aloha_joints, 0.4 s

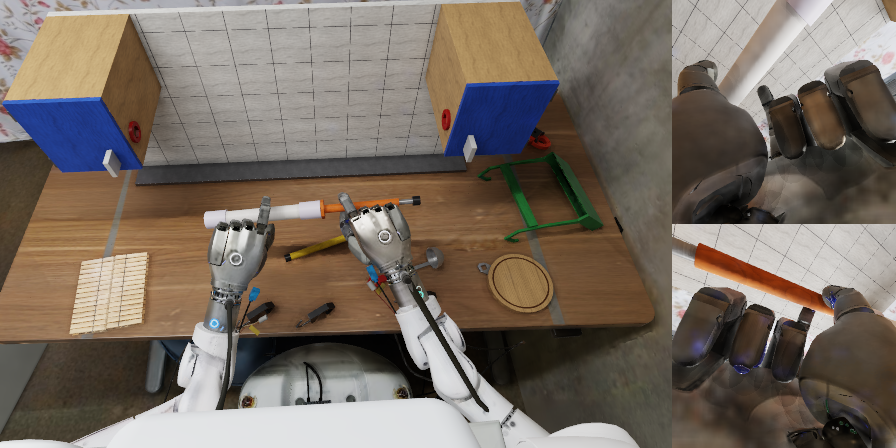R joints -79 -36 -27 -123 -81 -20 -28, 465 -50 231, 83 33 -45, -49 5 -87, 11, tips -40 -155 236, -40 -176 238, -19 -147 138, 2 -150 134, 22 -156 126. L joints 62 50 57 -120 84 58 30, 461 98 222, 91 -2 -41, 41 7 91, 46, tips -76 140 227, -76 197 228, -35 155 128, -17 158 123, 1 165 116. Camera 19 -17 903, 52 -2 -85, -5 -100 0
[1.077, 0.870, 1.002, -2.094, 1.467, 1.008, 0.521, 0.49, -0.076, 0.140, 0.227, -0.076, 0.197, 0.228, -0.035, 0.155, 0.128, -0.017, 0.158, 0.123, 0.001, 0.165, 0.116, -1.382, -0.632, -0.473, -2.152, -1.413, -0.356, -0.494, 0.12, -0.040, -0.155, 0.236, -0.040, -0.176, 0.238, -0.019, -0.147, 0.138, 0.002, -0.150, 0.134, 0.022, -0.156, 0.126]

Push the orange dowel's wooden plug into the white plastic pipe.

[1.134, 0.915, 1.014, -2.176, 1.525, 1.055, 0.483, 0.53, -0.076, 0.140, 0.227, -0.076, 0.197, 0.228, -0.035, 0.155, 0.128, -0.017, 0.158, 0.123, 0.001, 0.165, 0.116, -1.403, -0.637, -0.428, -2.104, -1.277, -0.312, -0.625, 0.00, -0.040, -0.155, 0.236, -0.040, -0.176, 0.238, -0.019, -0.147, 0.138, 0.002, -0.150, 0.134, 0.022, -0.156, 0.126]
